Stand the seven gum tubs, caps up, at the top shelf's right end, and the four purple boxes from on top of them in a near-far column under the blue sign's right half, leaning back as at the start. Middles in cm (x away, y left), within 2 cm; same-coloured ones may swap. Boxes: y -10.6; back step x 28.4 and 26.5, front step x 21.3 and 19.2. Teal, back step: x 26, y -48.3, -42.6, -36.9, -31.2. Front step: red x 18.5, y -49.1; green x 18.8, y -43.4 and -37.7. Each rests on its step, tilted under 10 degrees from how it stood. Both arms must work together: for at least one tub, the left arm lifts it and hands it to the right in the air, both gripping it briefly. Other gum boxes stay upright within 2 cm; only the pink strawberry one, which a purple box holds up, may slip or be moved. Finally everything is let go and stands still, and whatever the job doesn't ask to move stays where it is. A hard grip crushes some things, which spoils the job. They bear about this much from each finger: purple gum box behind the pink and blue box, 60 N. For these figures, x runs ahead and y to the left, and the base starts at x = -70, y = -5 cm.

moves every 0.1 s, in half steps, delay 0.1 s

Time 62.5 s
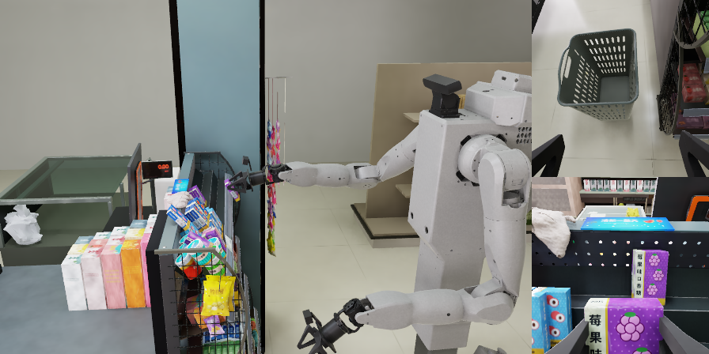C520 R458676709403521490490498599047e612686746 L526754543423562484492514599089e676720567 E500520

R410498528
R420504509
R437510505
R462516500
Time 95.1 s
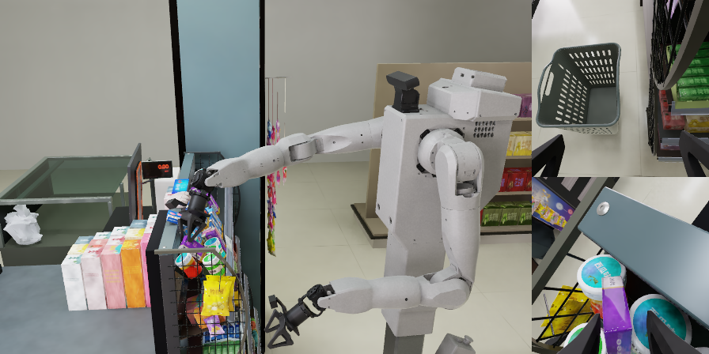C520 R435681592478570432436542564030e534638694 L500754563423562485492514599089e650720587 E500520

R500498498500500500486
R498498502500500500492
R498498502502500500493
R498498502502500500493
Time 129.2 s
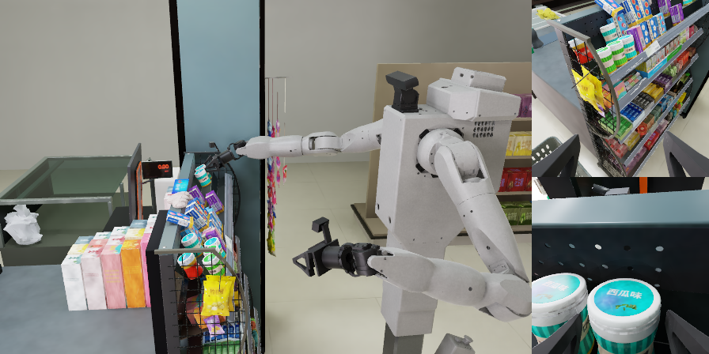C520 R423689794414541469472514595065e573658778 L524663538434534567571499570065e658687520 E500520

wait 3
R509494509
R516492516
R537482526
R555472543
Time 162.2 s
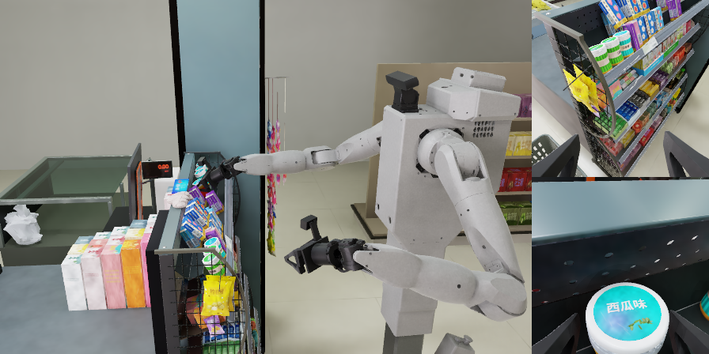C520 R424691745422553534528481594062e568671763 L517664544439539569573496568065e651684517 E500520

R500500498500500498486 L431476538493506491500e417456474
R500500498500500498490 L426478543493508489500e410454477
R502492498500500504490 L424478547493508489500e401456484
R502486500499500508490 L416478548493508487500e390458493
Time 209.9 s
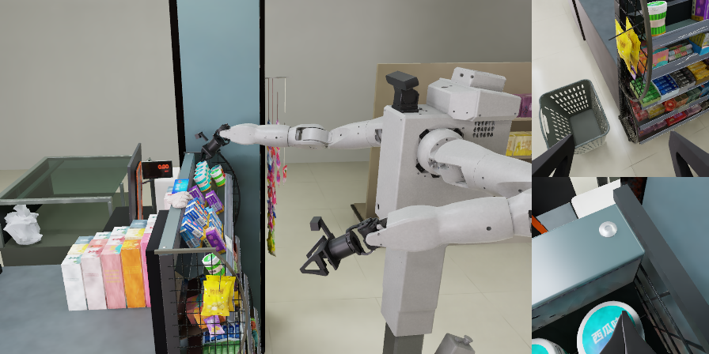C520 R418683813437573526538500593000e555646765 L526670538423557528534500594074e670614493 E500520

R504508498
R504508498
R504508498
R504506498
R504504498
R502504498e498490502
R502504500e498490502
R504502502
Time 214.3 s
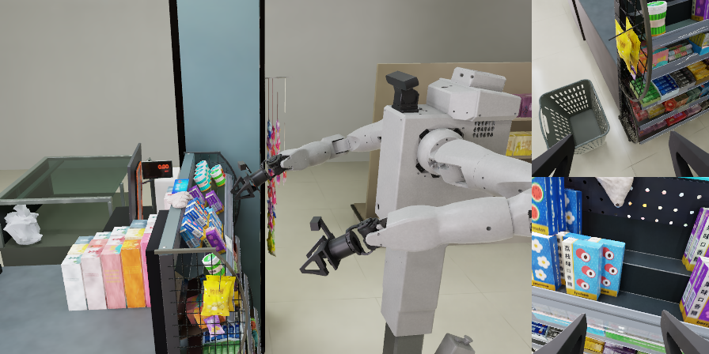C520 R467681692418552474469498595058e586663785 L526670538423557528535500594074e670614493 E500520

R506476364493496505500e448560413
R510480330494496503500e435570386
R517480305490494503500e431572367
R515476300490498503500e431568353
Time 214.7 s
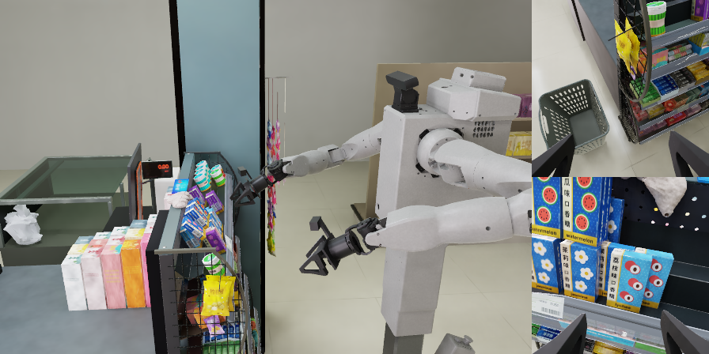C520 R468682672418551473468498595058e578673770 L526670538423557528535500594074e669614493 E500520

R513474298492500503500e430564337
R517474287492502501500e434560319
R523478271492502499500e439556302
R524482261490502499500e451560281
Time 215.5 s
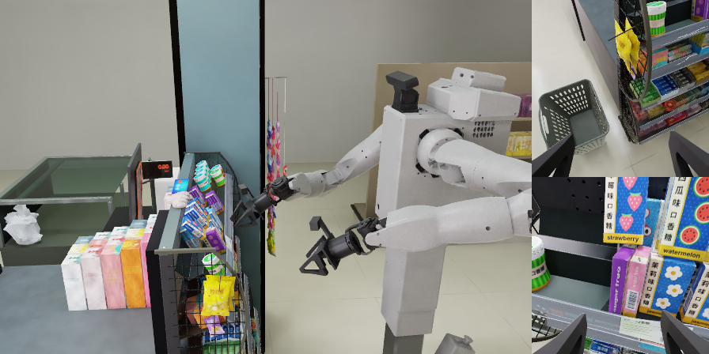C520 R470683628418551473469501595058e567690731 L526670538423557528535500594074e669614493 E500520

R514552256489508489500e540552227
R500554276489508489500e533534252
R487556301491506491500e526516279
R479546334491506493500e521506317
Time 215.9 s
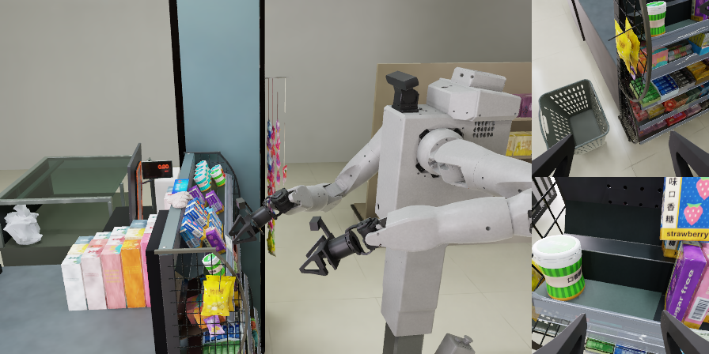C520 R470690610419554475472503596058e569696709 L526670538423557528535500594074e669614493 E500520

R475536370493504495500e515498357
R483516407492502497500e510494400
R490498445492502499500e504492446
R494480479492502503500
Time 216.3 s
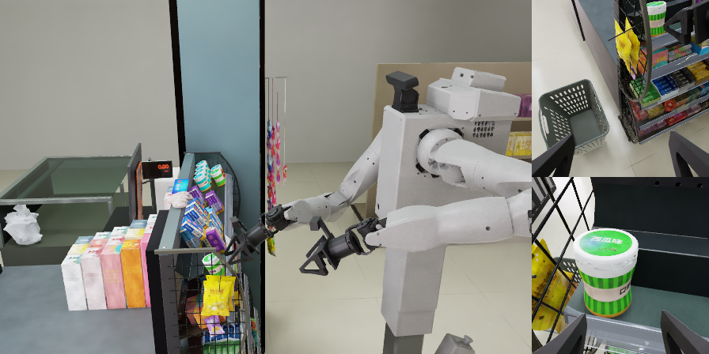C520 R467698594421557476474504596058e572697690 L526670538423557528535500594074e669614493 E500520

R490474501493502505500
R489474505496502504500
R488474503496502504500
R490474501496502504500
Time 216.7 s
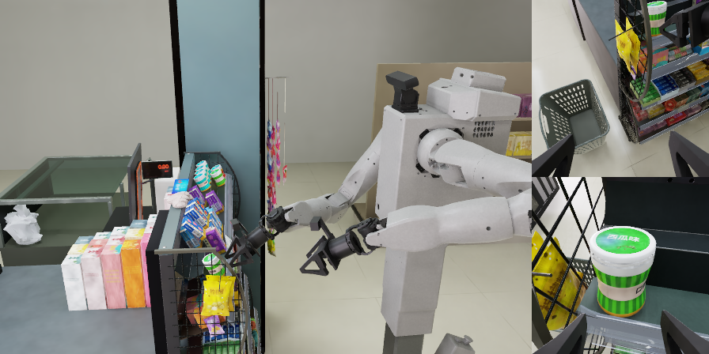C520 R468699591422557475473506596058e572697688 L526670538423557528535500594074e670614493 E500520

R492480501
R496486500
R498490500
R498494500
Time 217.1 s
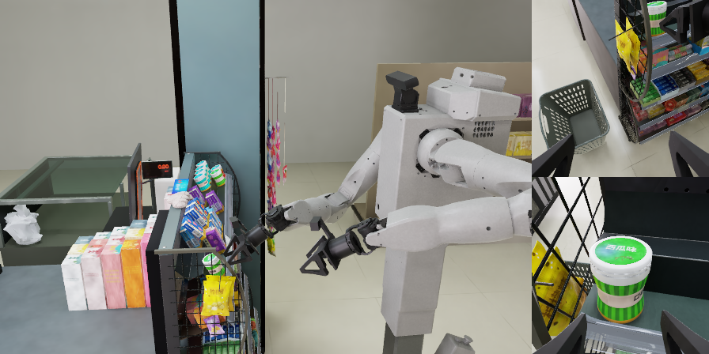C520 R467696591421556475474507596058e571697688 L526670538423557528535500594074e670614493 E500520

R498496502
hold
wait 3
R493500493500500502505
R486502486500500502505
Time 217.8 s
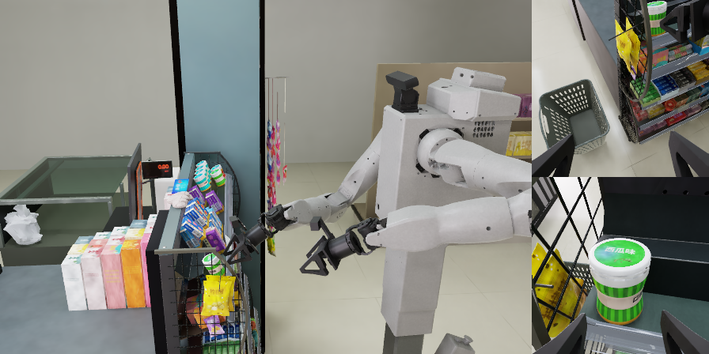C520 R467696591421555475474507596058e571697688 L526670538423557528535500594074e670614493 E500520

R472508481
R464514478500500502500
R466514478e493486471
R472514483e497488473
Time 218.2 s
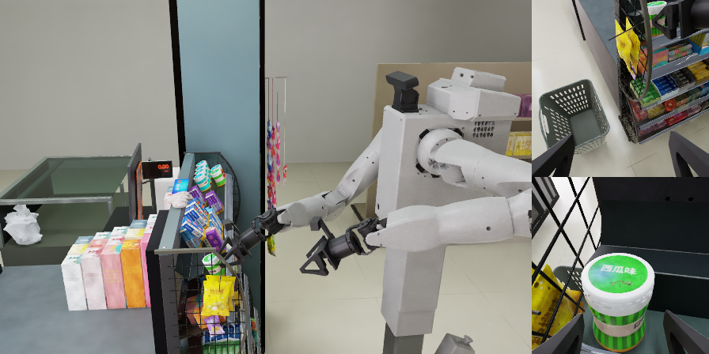C520 R461698589420554475475507596062e569694686 L526670538423557528535500594074e670614493 E500520

R479516487
R483516492
R491506495500500500480
R499498494500498500480
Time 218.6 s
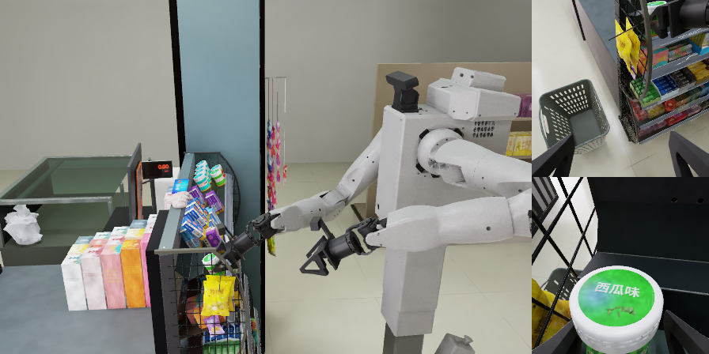C520 R456701588420554475475507596062e568693683 L526670538423557528535500594074e670614493 E500520

R503498492500498500490
R503498494500500500495
R500488498500500500495
R498478502500498500495
R505460513500498500505
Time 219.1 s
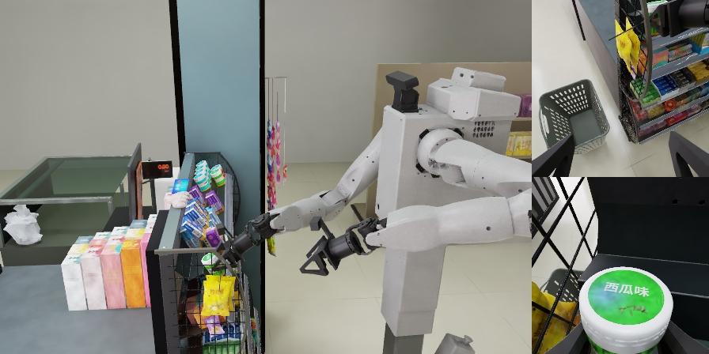C520 R455701588420554475474507596047e567692683 L526670538423557528535500594074e670614493 E500520

R509446523500500502500
R533440530499502506500e522522519
R559448533499502508500e540536523
R572462535499498506500
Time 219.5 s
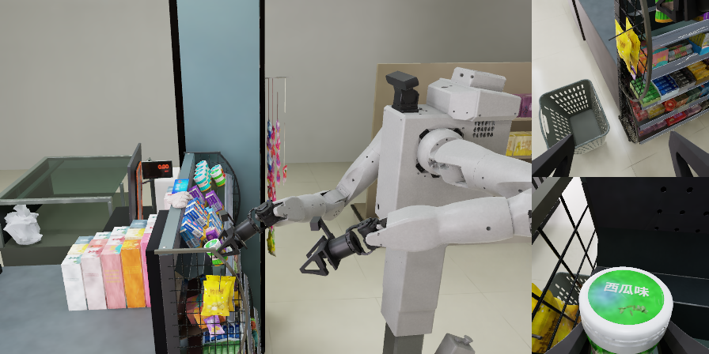C520 R457691591419552475474507596047e567693685 L526670538423557528535500594074e670614493 E500520

R570472538502496504500
R540478569504496504500
R515480590504496504500e526524566
R497488625504496504500e523520591
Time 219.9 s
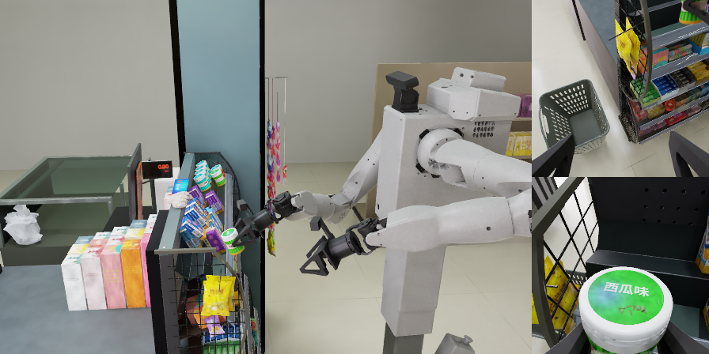C520 R470684598417549473471505596047e575700693 L526670538423557528535500594074e670614493 E500520

R493494642505496505500
R496502649506494503500
R495500659506498501500
R492496672e519482649
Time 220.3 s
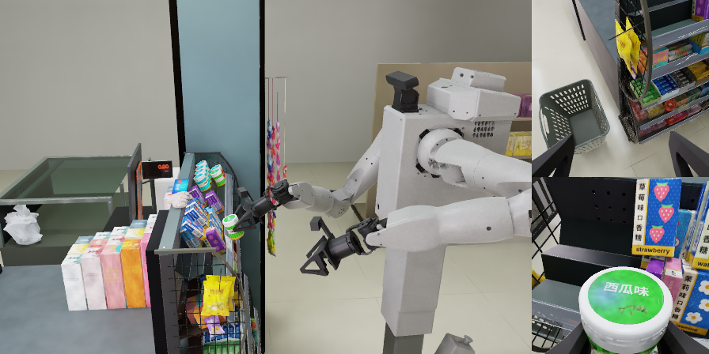C520 R469682625418548470467503594047e578703714 L526670538423557528534500594074e670614493 E500520

R493498674506502499500e522470658
R493500678504502497500e525460660
R491496692502504496500e533450665
R487496710503506494500e540438674
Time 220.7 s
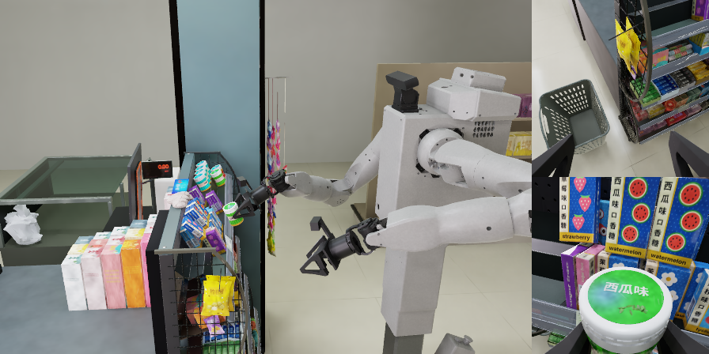C520 R468681650418549471468501595047e581699737 L526670538423557528534500594074e670614493 E500520

R490500716503508494500e545424679
R489498724501508492500e551408681
R490496734501508492500e559394684
R489494748501510492500e565380683
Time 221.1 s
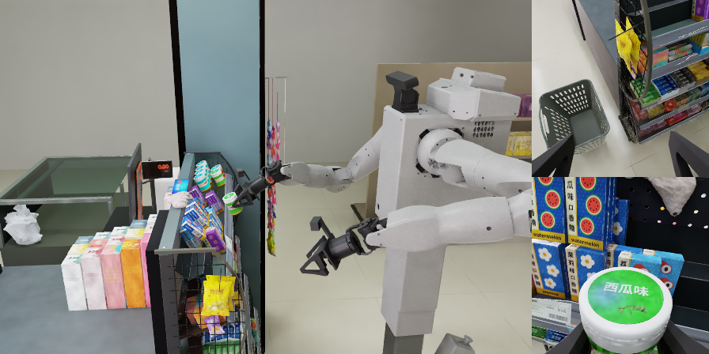C520 R466682673419552473470502595047e585693755 L526670538423557528534500594074e670614493 E500520

R489492759503510492500e571366682
R488492770503510492500e578352676
R487492782503512490500e581342669
R485492796503512490500e584332659
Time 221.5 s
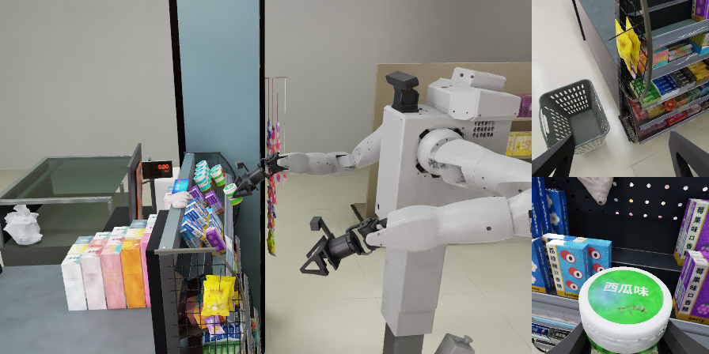C520 R465682697420554474472504596047e592681774 L526670538423557528534500594074e670614493 E500520

R486488804503512490500e583326647
R483486810503512490500e579326632
R483486814503512490500e573330615
R477488813503512492500e561346594
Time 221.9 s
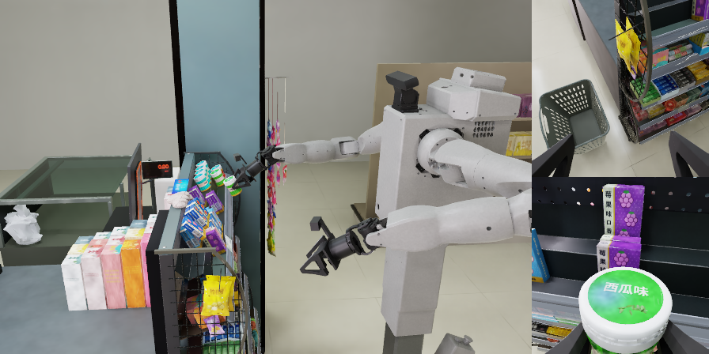C520 R462684728422558477476505597047e600665791 L526670538423557528534500594074e670614493 E500520

R472488807503510494500e546368572
R470490772504508497500e529402548
R471494728506508499500e511436525
R468504635506508501500
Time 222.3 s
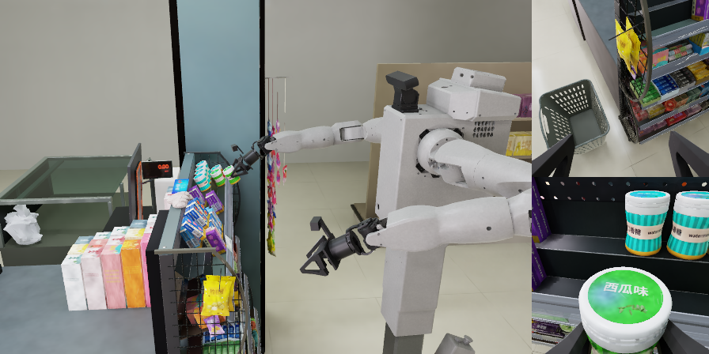C520 R458685772423561480479506598047e606649800 L526670538423557528535500594074e670614493 E500520

R465512538
R469526492494498499500
R473524491
R483506494
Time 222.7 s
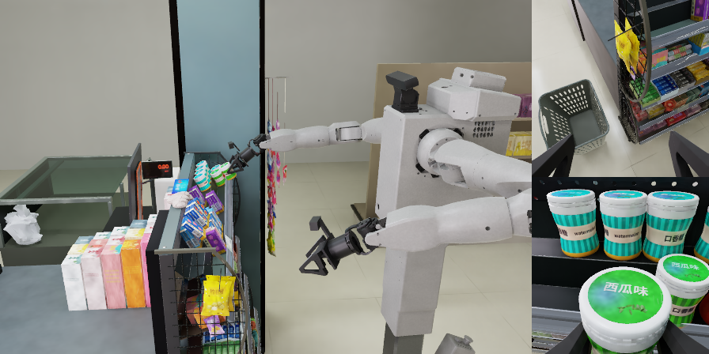C520 R453689784423561482481505598047e603650799 L526670538423557529535500594074e669614493 E500520

R490492499
R498490502
R498494504
R500496502
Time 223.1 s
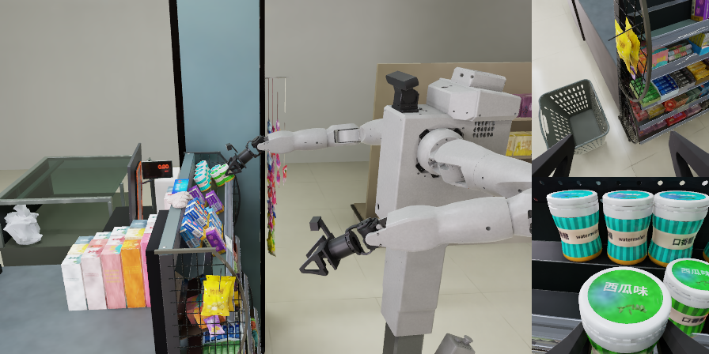C520 R451689783423561482481506598047e601652797 L526670538423557528535500594074e669614493 E500520

hold
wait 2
R490504499502500502500
R480512500504502504500
R460524495505504507500
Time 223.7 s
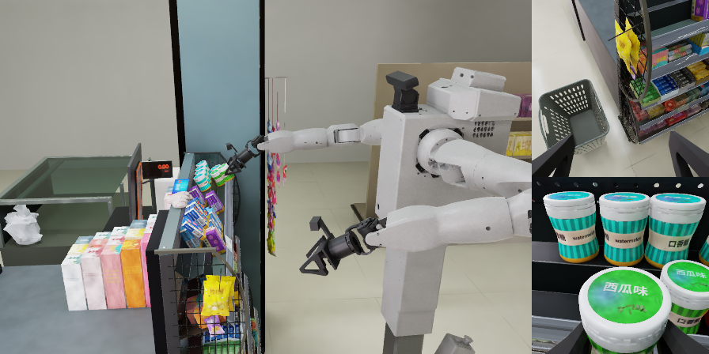C520 R451689783423561482481505598047e601652797 L526670538423557528535500594074e669614493 E500520

R445538486505504507500
R456542483502504504500
R472534485500502504500
R491526495
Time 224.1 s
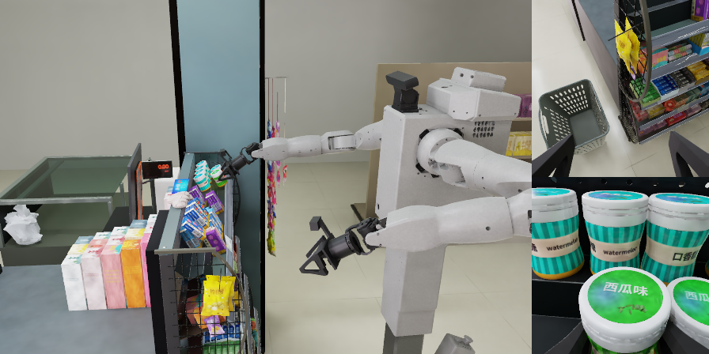C520 R442697782420558487484500599047e595660791 L526670538423557528535500594074e669614493 E500520

R500518504
R502512502
R502508500
R502504500500500500514
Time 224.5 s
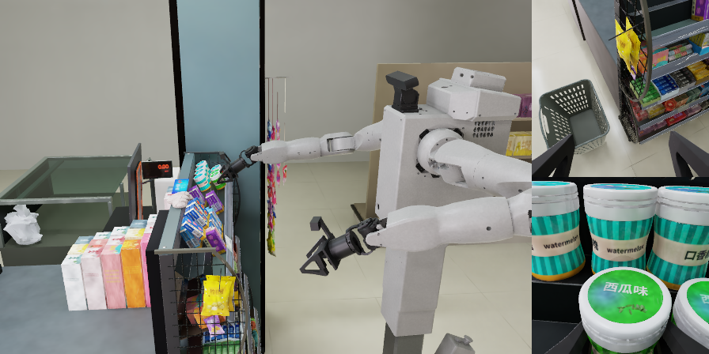C520 R441699782419557487484500599047e594661790 L526670538423557528535500594074e670614493 E500520

R500502498500500500511
R500504496500500500507
R500504496
hold
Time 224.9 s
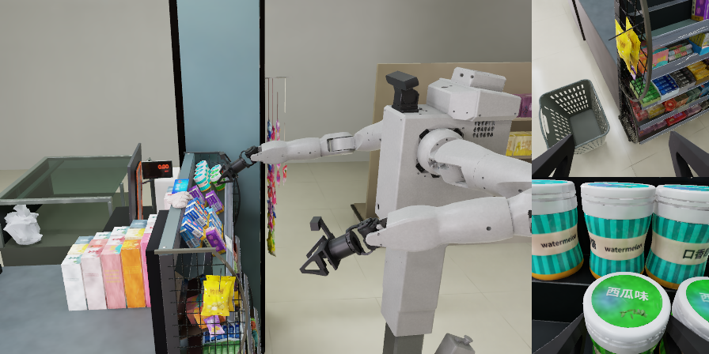C520 R441699783419557487484500599057e594661790 L526670538423557528535500594074e670614493 E500520

hold
R509496507
R517490512
R538480519
R553464524
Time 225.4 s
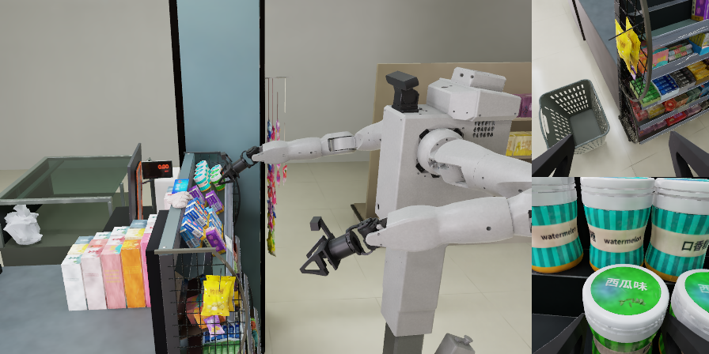C520 R442700783419557487484500599057e595661791 L526670538423557528535500594074e670614493 E500520

R556464517502500500513
R552472504502500498513
R540474467500498500508
R531474439
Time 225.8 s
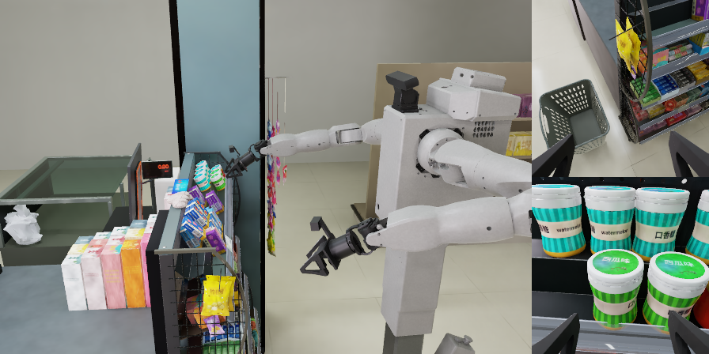C520 R453691785418556488485499599069e605652799 L526670538423557528534500594074e670614493 E500520

R533464411500498504500
R536454400499498506500
R545458413501498510500
R543468439500502514500
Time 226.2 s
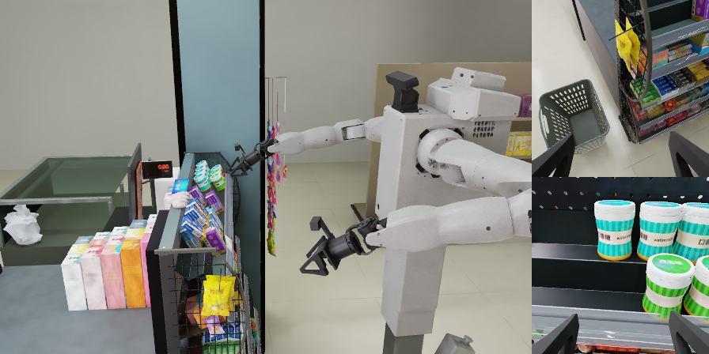C520 R458685771417554488485500599070e609648802 L526670538423557528535500594074e670614493 E500520

R534492468501502508500
R532508486501502506500
R527504495499504508500
R533506490501504510500
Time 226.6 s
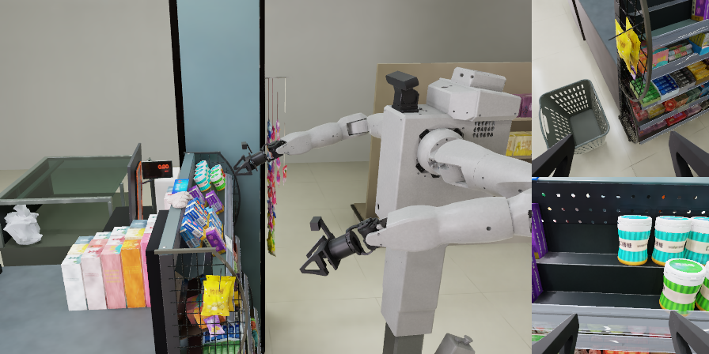C520 R465680763411545489488499599070e614640805 L526670538423557528535500594074e670614493 E500520

R529504493501504510500
R531508496501504510500
R528508499501504508500
R534508498501504512500
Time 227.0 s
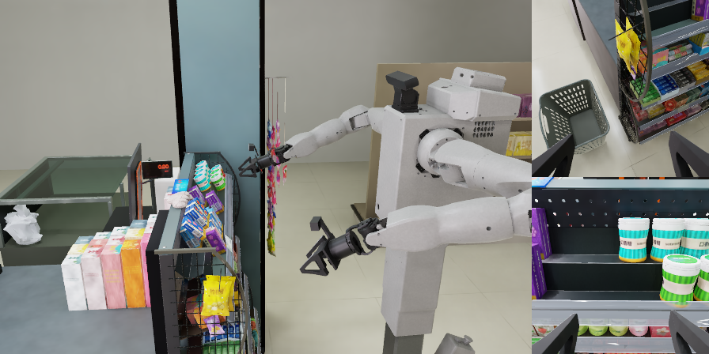C520 R470681762407537493492499600070e616631808 L526670538423557528535500594074e670614493 E500520

R527504497501502510500
R532510500501504512500
R540510503498508518500
R548514500500506518500e494452501
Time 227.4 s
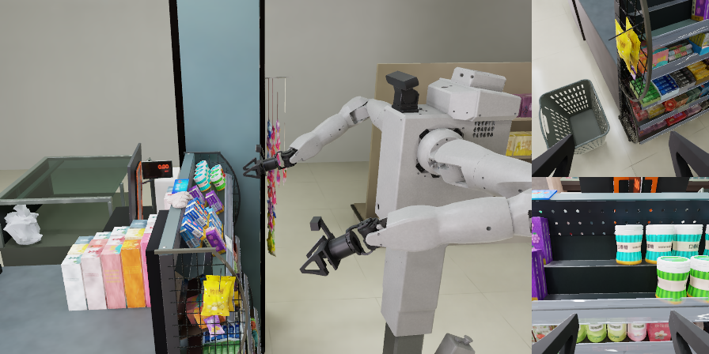C520 R475681762403525496496499600070e616621809 L526670538423557528535500594074e670614493 E500520

R542510499500506518500
R528504499500504514500
R518502498499502508500
R510500499
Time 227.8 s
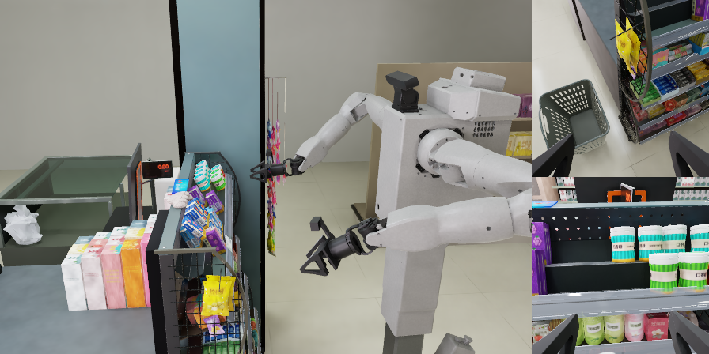C520 R483683762401514500500499600070e616616809 L526670538423557528535500594074e670614493 E500520

R504500498
hold
hold
hold
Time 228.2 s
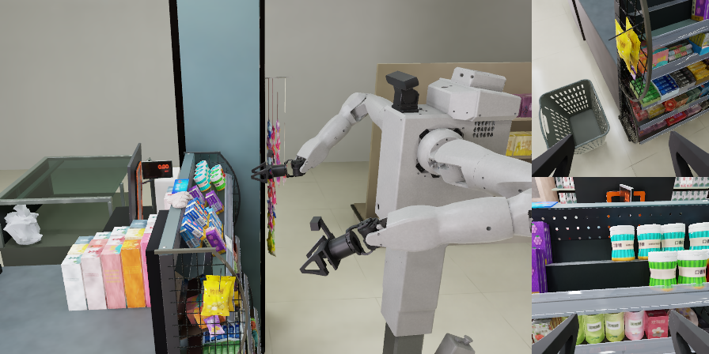C520 R483683762401514501501500600070e616616809 L526670538423557528535500594074e670614493 E500520

hold
hold
hold
hold
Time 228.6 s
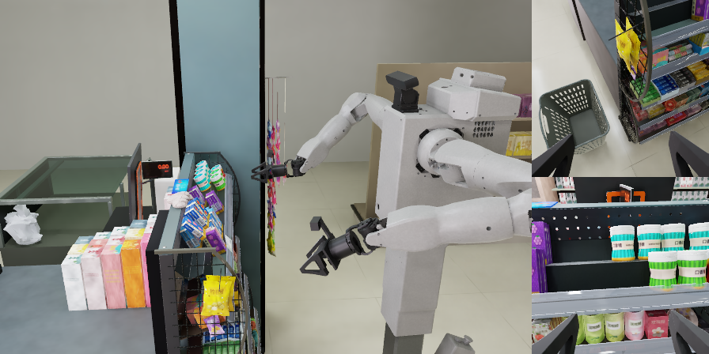C520 R483683762401514501501500600070e616616809 L526670538423557528535500594074e670614493 E500520

hold
hold
hold
hold
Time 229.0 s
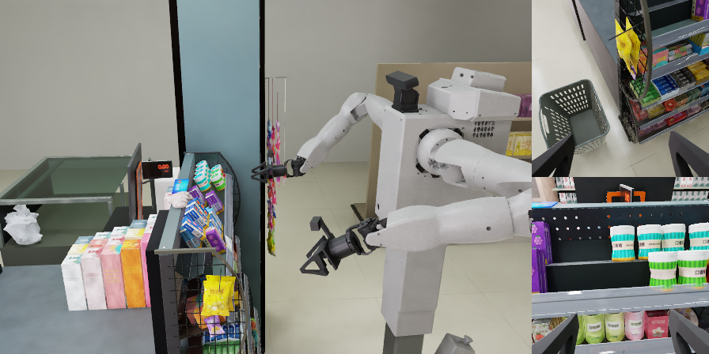C520 R483683762401514501500500600070e616616809 L526670538423557528535500594074e670614493 E500520

hold
hold
hold
hold
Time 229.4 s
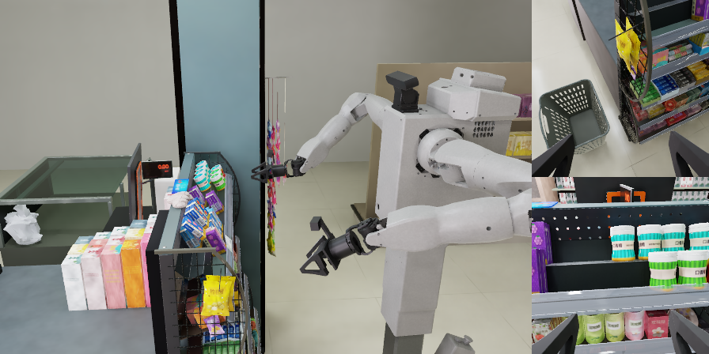C520 R484683762401514501500500600070e616616809 L526670538423557528535500594074e670614493 E500520

done
